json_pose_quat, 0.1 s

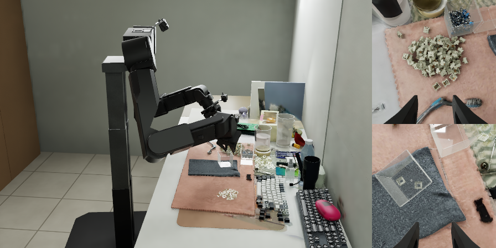R 482 -190 117, 22 36 -91, 85 -53 0, 32. L 468 82 142, 53 -24 -82, -41 -91 0, 35. Base. Camera 230 -1768 810, 4 94 -34, 100 -4 0
{"right": {"position": [0.482, -0.190, 0.117], "rotation": [0.108, -0.853, -0.475, -0.189], "gripper": 0.032}, "left": {"position": [0.468, 0.082, 0.142], "rotation": [0.063, 0.932, -0.200, 0.296], "gripper": 0.035}, "base": [0.000, 0.000, 0.000]}

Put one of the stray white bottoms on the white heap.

{"right": {"gripper": 0.033}, "left": {"gripper": 0.034}, "base": [0.010, -0.002, 0.003]}
